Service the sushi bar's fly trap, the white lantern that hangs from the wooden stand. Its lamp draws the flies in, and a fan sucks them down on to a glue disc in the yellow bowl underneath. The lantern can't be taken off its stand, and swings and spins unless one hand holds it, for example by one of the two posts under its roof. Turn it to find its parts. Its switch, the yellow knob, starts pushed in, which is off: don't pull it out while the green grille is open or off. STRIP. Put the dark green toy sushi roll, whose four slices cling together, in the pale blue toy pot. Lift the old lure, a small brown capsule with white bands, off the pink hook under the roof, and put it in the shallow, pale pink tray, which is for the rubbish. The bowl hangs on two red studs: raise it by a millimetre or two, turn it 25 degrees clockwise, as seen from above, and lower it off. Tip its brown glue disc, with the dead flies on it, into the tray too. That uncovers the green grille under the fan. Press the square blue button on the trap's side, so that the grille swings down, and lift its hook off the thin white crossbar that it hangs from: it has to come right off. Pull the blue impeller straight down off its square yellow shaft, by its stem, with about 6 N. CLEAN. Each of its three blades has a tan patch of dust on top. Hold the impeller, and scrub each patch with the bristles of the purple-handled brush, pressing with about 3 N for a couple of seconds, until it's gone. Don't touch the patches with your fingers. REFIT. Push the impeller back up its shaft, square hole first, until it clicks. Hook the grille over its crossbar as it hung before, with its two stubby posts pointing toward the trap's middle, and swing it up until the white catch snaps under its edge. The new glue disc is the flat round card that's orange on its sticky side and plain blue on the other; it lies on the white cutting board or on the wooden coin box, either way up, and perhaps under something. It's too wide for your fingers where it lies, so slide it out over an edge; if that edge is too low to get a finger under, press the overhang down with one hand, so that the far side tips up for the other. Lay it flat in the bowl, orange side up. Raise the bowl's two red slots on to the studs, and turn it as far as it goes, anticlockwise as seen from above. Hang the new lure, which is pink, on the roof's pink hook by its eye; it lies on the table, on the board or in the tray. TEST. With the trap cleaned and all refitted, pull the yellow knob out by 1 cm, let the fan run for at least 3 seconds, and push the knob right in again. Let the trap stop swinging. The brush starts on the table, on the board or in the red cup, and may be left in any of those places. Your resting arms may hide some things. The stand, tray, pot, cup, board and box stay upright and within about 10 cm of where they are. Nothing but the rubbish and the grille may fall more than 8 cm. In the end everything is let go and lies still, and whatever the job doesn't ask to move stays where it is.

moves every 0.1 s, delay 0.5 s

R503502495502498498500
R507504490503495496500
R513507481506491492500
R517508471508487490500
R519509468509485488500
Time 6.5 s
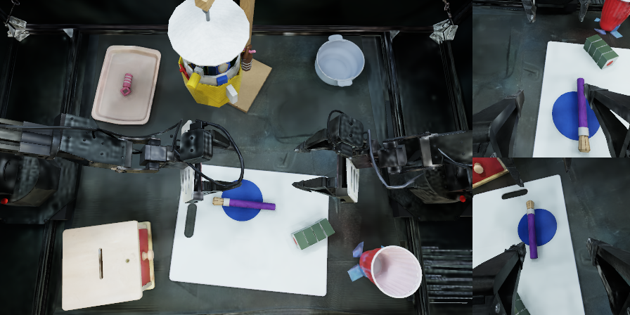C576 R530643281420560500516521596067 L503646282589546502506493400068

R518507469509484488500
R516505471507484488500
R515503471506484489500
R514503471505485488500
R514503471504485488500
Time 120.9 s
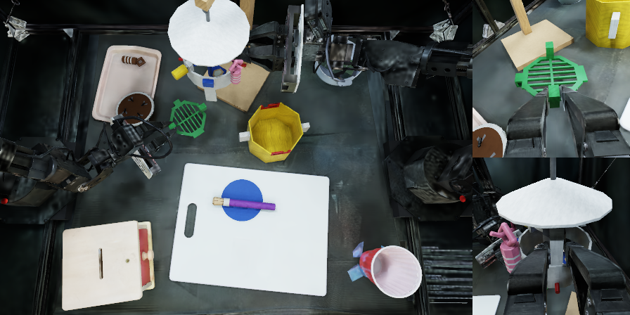C576 R499613329400504508508502600014 L465664309573532560559514420011

L503511499499500500490
L503511499
L503511499
L503509499
L502506499
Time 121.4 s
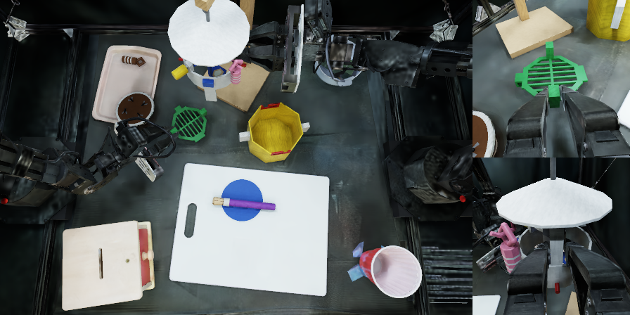C576 R499613329400504508508502600014 L465670309572535560561510421011

L502504499499500500524
L502503499499500500524
L502503500500500500518
L502503500
L502503500
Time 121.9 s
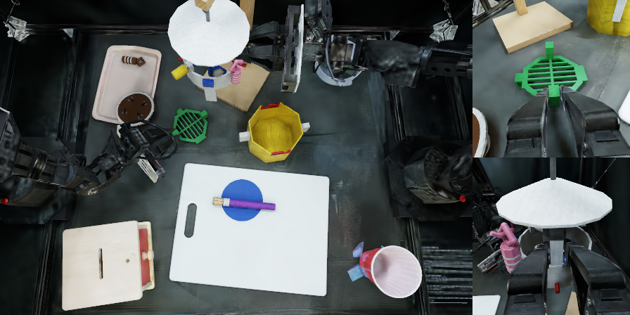C576 R499613329400504508508502600014 L465673308572535560561509421011

L501502500
hold
hold
hold
hold
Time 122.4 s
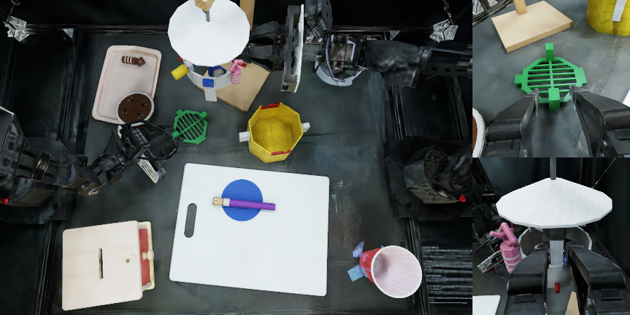C576 R499613329400504508508502600014 L465673308572535560561509421033

hold
L493494495
L486489489
L482485485495501500500
L479486486491501500500
L482492494485500499500
L488498498481500498500
L490501503479499498500
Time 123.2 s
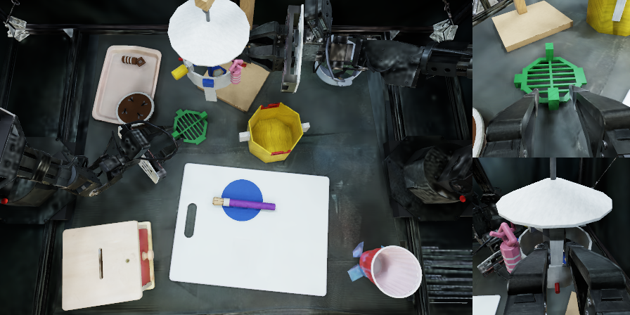C576 R499613329400504508508502600014 L465673307572535560562508422033

L491502505478498499500
L491503504478499500500
L491503503479500501500
L490503504480500505467
L489504504480501508467
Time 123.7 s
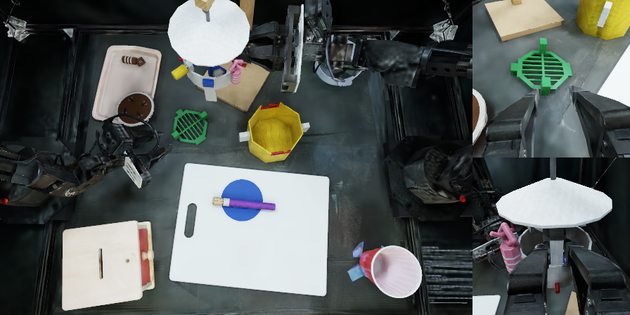C576 R499613329400504508508502600014 L460668302574543551561489421033

L489503505486503513480
L491501507492505517500
L493500507498507520500
L493500508501508521500
L494499507502508521500
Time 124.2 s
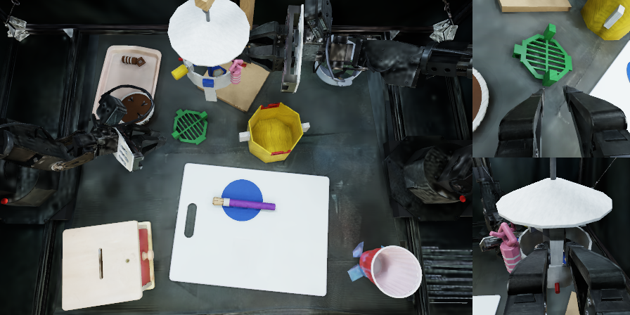C576 R499613329400504508508502600014 L457669304573559535563463432010

L495498507501507521500
L495498508503507521500
L495499508504507521500
L496502507502507520500
L497504505500506518500
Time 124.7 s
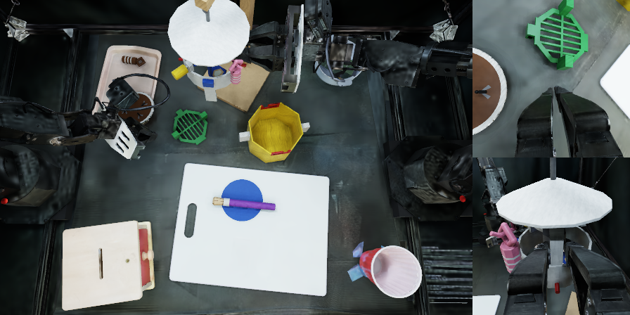C576 R499613329400504508508502600014 L452670306556580523567473430000

L499502504500504512500
L500503503498502509500
L501504503495502508500
L500505504494501509500
L499506506493499509500
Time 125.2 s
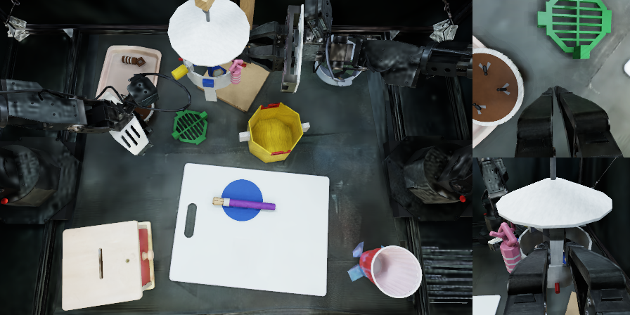C576 R499613329400504508508502600014 L449671309531593520565495424000

L500503505496499505500
L501500504498499502500
L502498503
L502497503
L502498504
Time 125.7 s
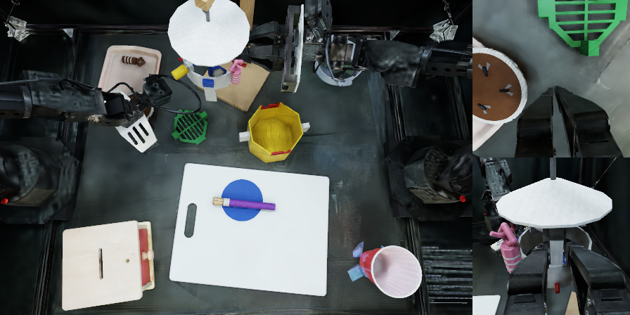C576 R499613329400504508508502600014 L448674309517598513562500421000

L502498504
L501499502
L500499501
hold
hold
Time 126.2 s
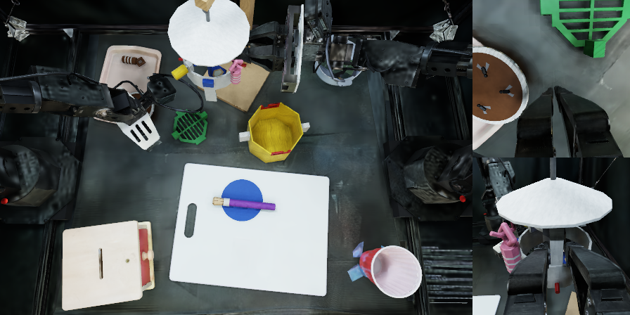C576 R499613329400504508508502600014 L448675310513599510563500422000

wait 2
L499501505
L497504510
L495504513
L494504512
L493502511
L491502511
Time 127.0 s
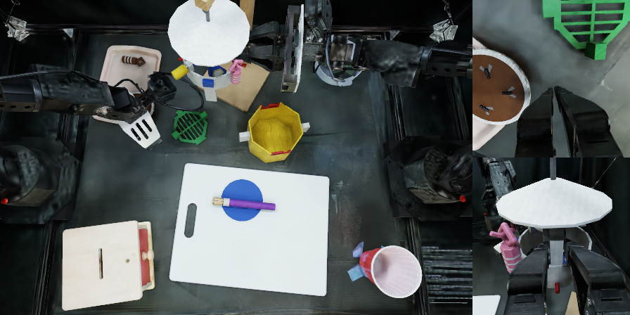C576 R499613329400504508508502600014 L448674310513599510562500422000

L490502510
L490502509
L492502505
L492502503
L491503503
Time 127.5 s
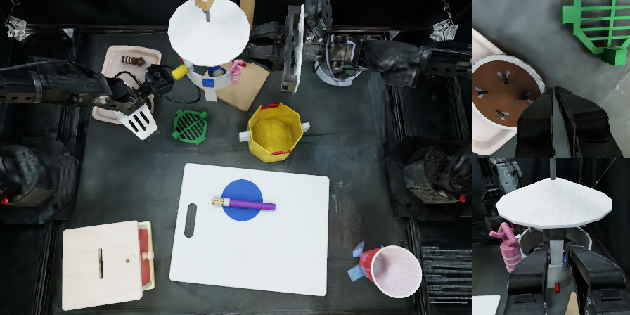C576 R499613329400504508508502600014 L446675316514598511562500422000

L491503504
L491503504
L491504503
L491504502
L493504500
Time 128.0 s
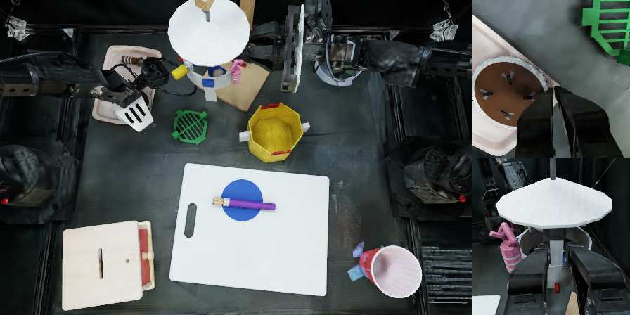C576 R499613329400504508508502600014 L444675320514598511562500422000

L494504498
L495503497
L496503496
L496503496
L496503496
